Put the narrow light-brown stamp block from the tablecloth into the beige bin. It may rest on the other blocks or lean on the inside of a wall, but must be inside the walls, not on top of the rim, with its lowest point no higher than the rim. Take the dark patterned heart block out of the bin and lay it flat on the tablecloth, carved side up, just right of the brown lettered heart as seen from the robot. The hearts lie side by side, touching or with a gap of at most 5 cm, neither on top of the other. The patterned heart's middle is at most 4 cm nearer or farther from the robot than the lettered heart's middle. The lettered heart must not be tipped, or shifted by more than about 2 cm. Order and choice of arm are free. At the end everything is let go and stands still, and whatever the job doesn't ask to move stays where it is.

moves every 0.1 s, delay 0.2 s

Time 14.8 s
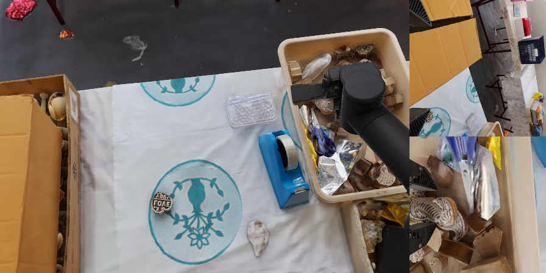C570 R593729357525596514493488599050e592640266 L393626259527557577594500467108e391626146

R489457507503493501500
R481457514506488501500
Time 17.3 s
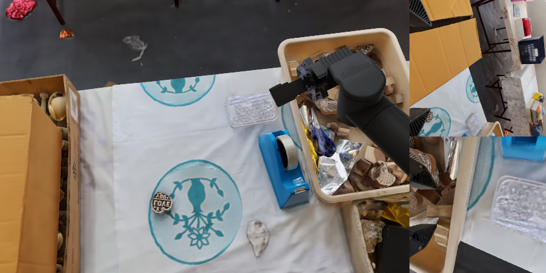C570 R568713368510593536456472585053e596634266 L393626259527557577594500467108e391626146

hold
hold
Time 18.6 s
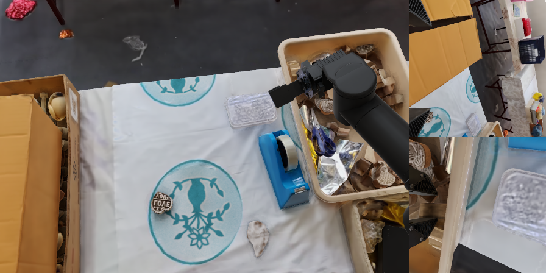C570 R569721372510592537455471584035e590637268 L393626259527557577594500467108e391626146

R499508501
R499507500
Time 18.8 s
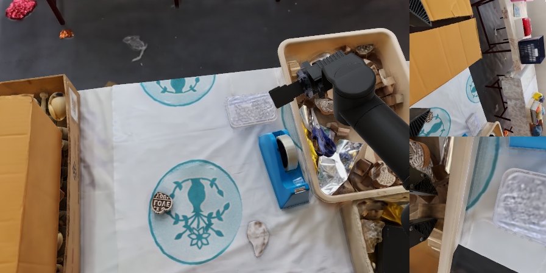C570 R569722372510592537455471585035e589637268 L393626259527557577594500467108e391626146

R499505499
R498503499
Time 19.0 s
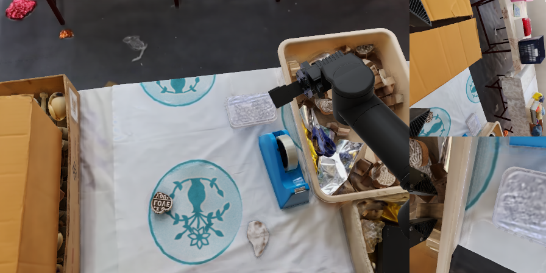C570 R569722373510592537455471585035e588638268 L393626259527557577594500467108e391626146

R498503499
R499503499
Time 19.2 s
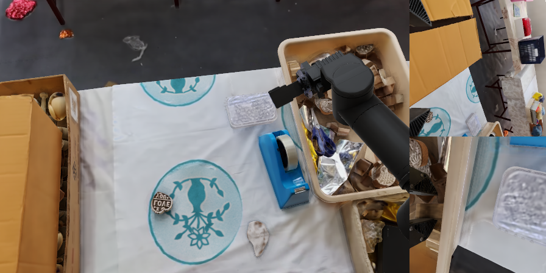C570 R569723373510592537455471585035e588638269 L393626259527557577594500467108e391626146

R499503499
R499502499
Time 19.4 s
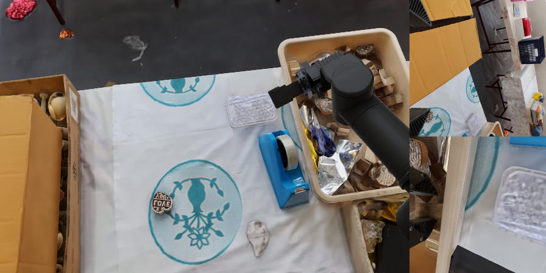C570 R569723373510592537455471585035e588638269 L393626259527557577594500467108e391626146

hold
hold
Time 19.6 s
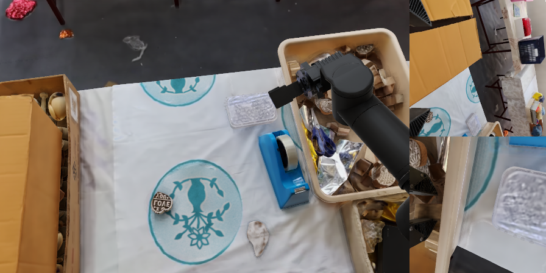C570 R569723373510592537455471585035e588638269 L393626259527557577594500467108e391626146

hold
R500500500500500500477
R500500500500500500477
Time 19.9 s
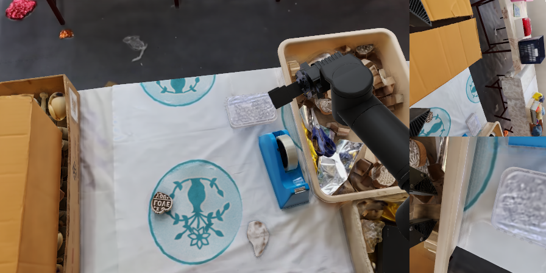C570 R569723372510592537455471585035e588638269 L393626259527557577594500467108e391626146

R500500500500500500483
R500500499500500500490
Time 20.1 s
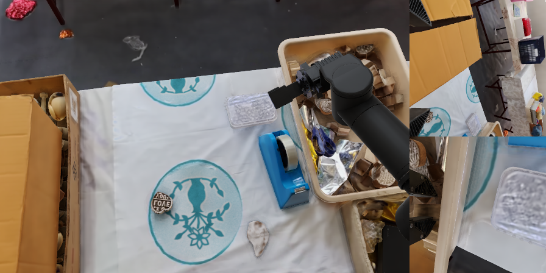C570 R569723373510592537455471585026e588638269 L393626259527557577594500467108e391626146

R500500500500500500490
R500500500500500500490
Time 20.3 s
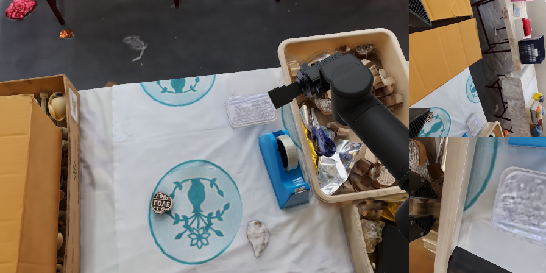C570 R569723373510592537455471585023e588638269 L393626259527557577594500467108e391626146

R502490497
R503481495
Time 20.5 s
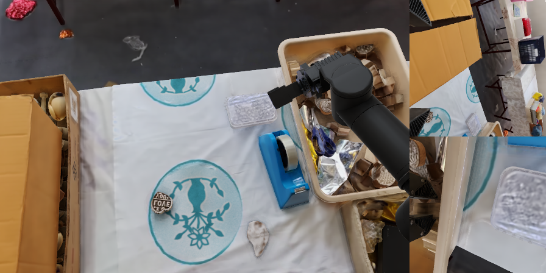C570 R569723373510592537455471585023e588638268 L393626259527557577594500467108e391626146

R507461492
R510446491
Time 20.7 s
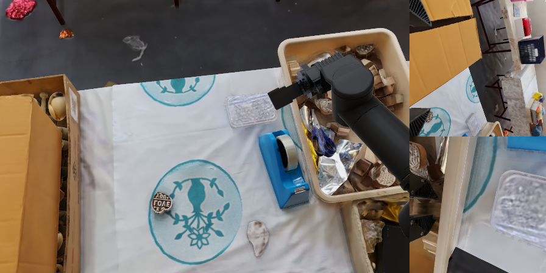C570 R569722371510593536455472585023e590637268 L393626259527557577594500467108e391626146

R500442488503498502490
R487446483505496504490
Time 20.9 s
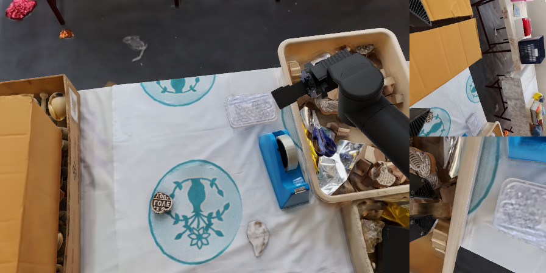C570 R571712368511593535455473585023e597633265 L393626259527557577594500467108e391626146

R476462483505495505490
R473475485505494505490
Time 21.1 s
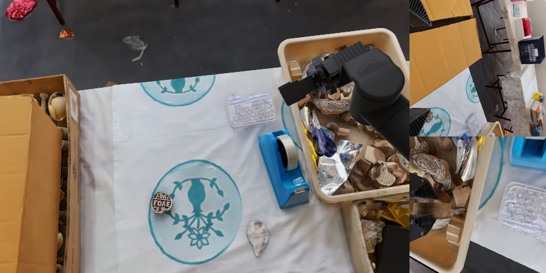C570 R570704365508592537454470584023e602631263 L393626259527557577594500467108e391626146

R471481484505494505490
R484489490503497503490
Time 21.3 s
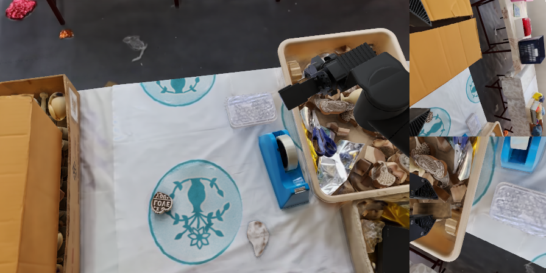C570 R563696361502591541451465580023e608629259 L393626259527557577594500467108e391626146

R482491489503496503490
R476489486504495504490
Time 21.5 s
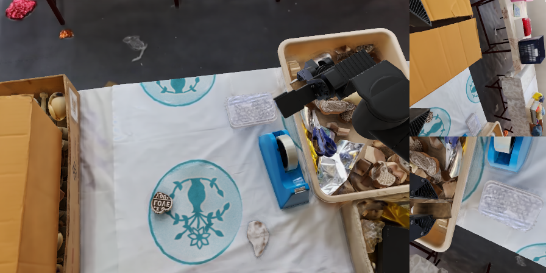C570 R559694358498590543449462578023e610629258 L393626259527557577594500467108e391626146

R470488482504494505490
R482491489503497503490e505506493
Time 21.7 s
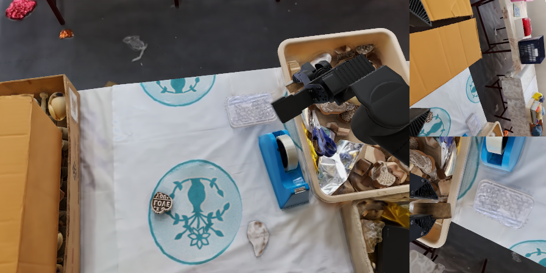C570 R555693356495589544448460576023e611629257 L393626259527557577594500467108e391626146

R483498487503497503490e505508492
R477503482504495504490
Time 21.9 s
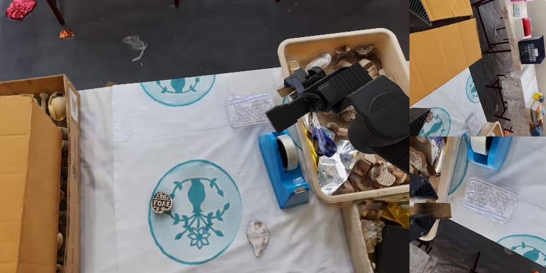C570 R549690351490588547446456572023e613630255 L393626259527557577594500467108e391626146

R472504477504494505490
R484502486503497503490
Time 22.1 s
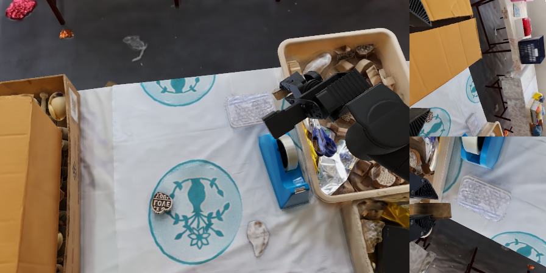C570 R544691348486586548445452569023e614631253 L393626259527557577594500467108e391626146

R485504486503496502490
R480505482504495503490
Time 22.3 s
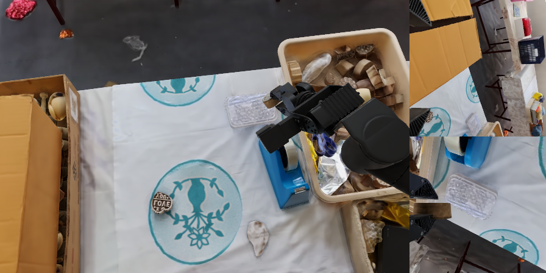C570 R541692344483585549445450567023e615632252 L393626259527557577594500467108e391626146

R474510476503495504490
R484507484502497503490
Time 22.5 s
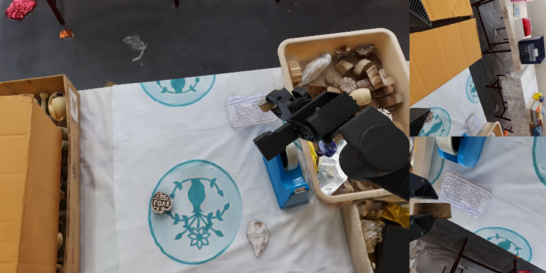C570 R536692340478583551444446563023e616633250 L393626259527557577594500467108e391626146

R484507484502496503490
R480507482504496503490
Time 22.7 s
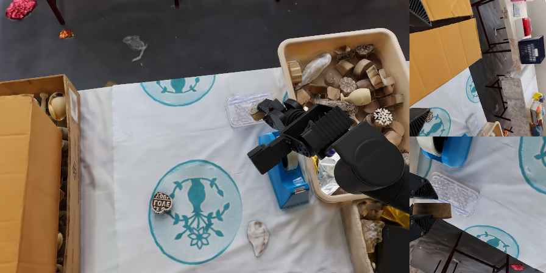C570 R532694337475582551444445561023e616634249 L393626259527557577594500467108e391626146

R475511476503495504490
R483508483502496503490
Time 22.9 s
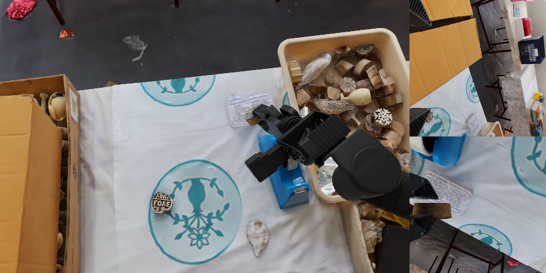C570 R529695334472580553443442558023e617635248 L393626259527557577594500467108e391626146

R484507484502496502490
R479507482504496503490
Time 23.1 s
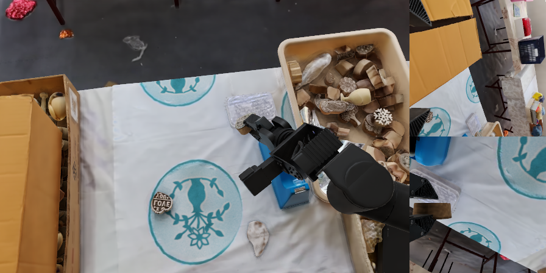C570 R524697329467578553443439555023e617637247 L393626259527557577594500467108e391626146

R473510476504495505490
R481507482502496503490
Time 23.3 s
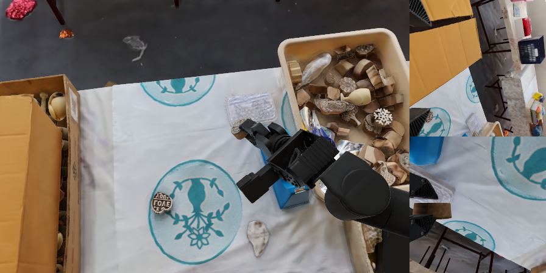C570 R521698327465576554443437552023e617638246 L393626259527557577594500467108e391626146

R483507483501496503490
R477506482503495504490
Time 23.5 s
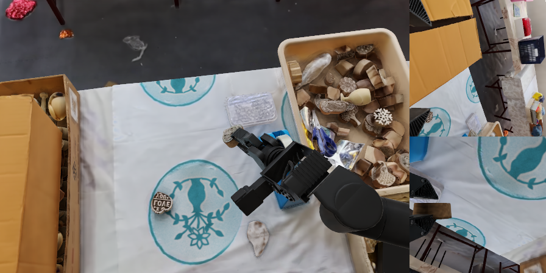C570 R515701321460574554443434548023e617640245 L393626259527557577594500467108e391626146

R472510475503494504490e495518494
R481507483502496503490e496514495
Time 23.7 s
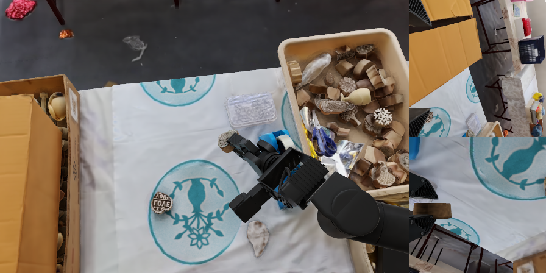C570 R513701319457572554443432546023e617642245 L393626259527557577594500467108e391626146

R482508483502497503490
R478508482504496504490
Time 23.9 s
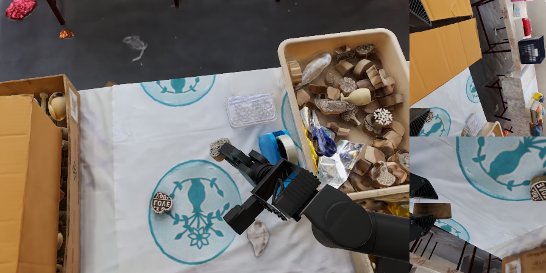C570 R508704314454570554443430543023e616645244 L393626259527557577594500467108e391626146

R472514473502494504490
R483509483501497502490
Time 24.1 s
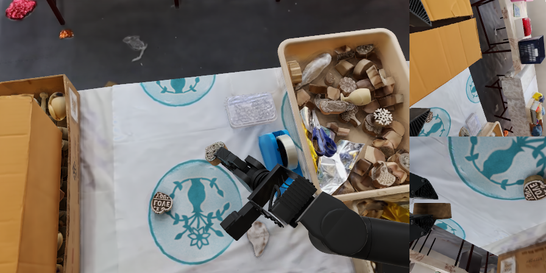C570 R504704311451567555444427539023e615647243 L393626259527557577594500467108e391626146

R485511484502497503490
R482515482503497503490
